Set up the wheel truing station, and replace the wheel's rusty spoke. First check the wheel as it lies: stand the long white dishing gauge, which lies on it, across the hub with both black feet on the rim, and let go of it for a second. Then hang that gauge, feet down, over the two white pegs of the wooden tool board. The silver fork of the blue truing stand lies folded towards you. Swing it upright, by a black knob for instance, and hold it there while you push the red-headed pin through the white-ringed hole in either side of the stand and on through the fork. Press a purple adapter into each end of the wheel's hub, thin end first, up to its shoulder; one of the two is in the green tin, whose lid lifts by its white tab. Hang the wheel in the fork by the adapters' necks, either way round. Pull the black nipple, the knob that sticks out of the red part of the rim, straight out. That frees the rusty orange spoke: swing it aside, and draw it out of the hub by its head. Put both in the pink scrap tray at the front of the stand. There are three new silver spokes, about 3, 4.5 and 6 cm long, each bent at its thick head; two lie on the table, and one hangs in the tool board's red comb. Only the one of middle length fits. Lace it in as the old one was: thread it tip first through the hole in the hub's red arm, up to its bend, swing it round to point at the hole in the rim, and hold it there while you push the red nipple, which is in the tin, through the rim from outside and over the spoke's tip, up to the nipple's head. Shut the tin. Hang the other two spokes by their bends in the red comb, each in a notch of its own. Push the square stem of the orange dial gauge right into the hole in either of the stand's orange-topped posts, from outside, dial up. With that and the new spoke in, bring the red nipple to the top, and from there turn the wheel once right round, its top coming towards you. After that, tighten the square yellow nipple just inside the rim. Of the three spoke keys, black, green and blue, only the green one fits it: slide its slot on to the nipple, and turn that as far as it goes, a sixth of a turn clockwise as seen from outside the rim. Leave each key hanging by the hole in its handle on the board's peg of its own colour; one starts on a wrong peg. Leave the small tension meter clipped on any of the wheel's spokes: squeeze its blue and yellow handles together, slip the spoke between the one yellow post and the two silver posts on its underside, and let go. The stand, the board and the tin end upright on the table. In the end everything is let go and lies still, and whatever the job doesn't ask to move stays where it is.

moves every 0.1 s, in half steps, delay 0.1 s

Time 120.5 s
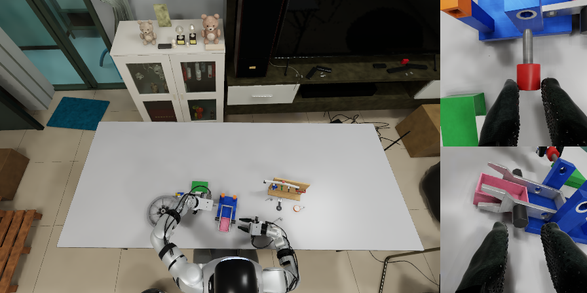C561 R524784303409531527516467593027e572754247 L487781324552584514484526405018e448720280

R506508499
R504506499
R504506499
R504506499
R504506499
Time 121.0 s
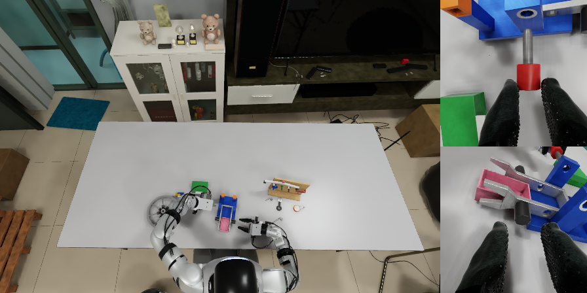C561 R524785303409532527515466593027e572754248 L487781324552584514484526405018e448720280

R504504499
R504502499
hold
hold
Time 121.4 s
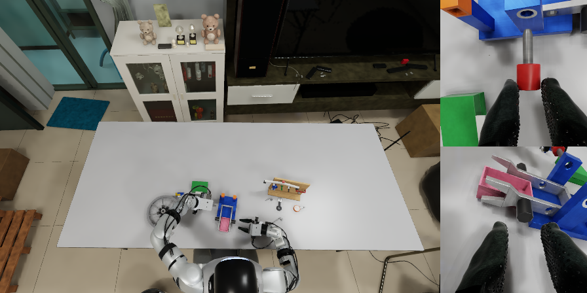C561 R524786302409533527515466593027e572754248 L487781324552584514484526405018e448720280

hold
R488504508
R477508511
R471510512
R474512506
R478510505
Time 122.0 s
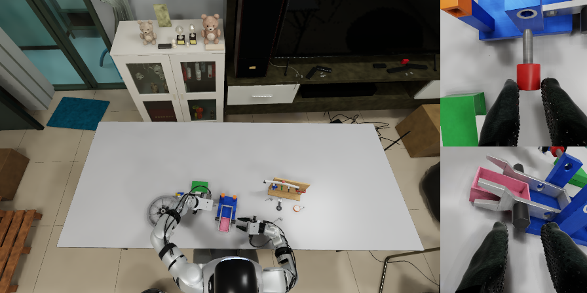C561 R521786304410533527515465593027e570755249 L487781324552584514484526405018e448720280

R481510504498502500500
R483508502
R483506502
R481506502
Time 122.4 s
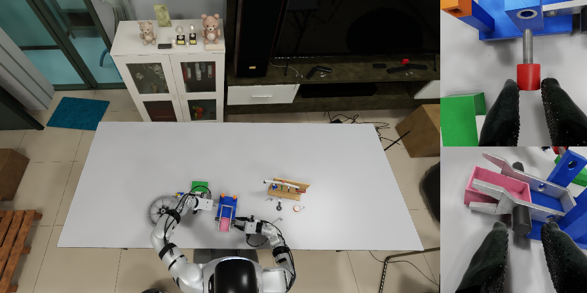C561 R519788305410533528517466593027e569756250 L487781324552584514484526405018e448720280

R481504502
R487504501500498502495
R492502498500498502495
R494500499500498502494
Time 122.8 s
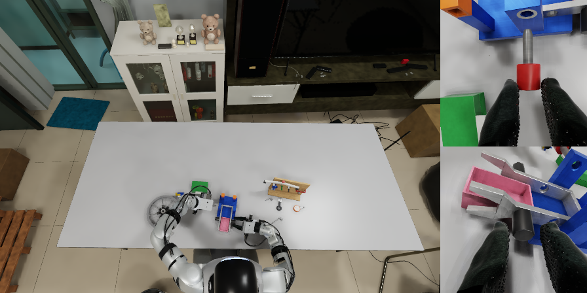C561 R517789306410533528517466593024e568756250 L487781324552584514484526405018e448720280

R492498498500498502494
R492500498500498500494
R494500499500498500494
R498498502500500500494
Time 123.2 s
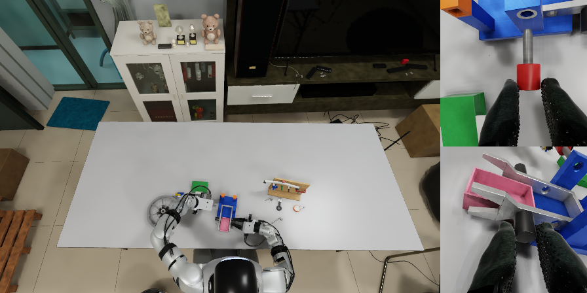C561 R517789305410533528516466593017e568757251 L487781324552584514484526405018e448720280

R498498502500500500495
R498498502500500500495
R498498500500500500507
hold
